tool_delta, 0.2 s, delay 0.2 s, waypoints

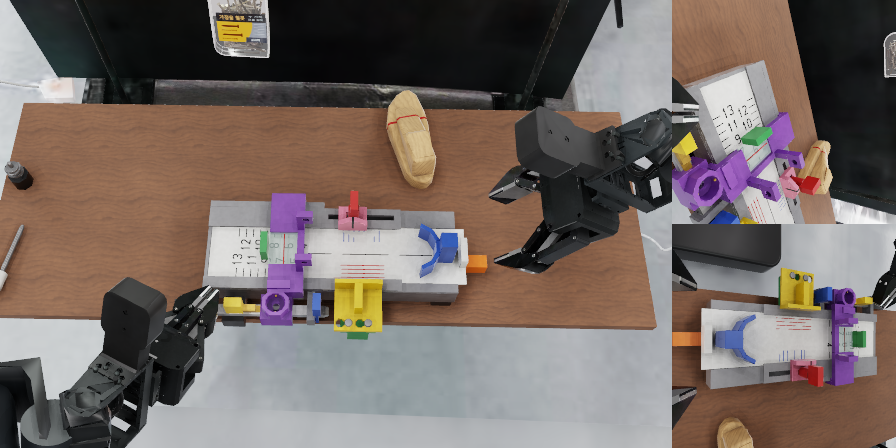R 181 719 331, -58 82 1, 2 -1 100, 71. L -145 776 265, 38 51 77, 90 0 -44, 3. Camera 936, 0 91 42, 100 0 0

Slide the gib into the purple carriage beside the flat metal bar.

R499500500500500500499 L501500507500500500499
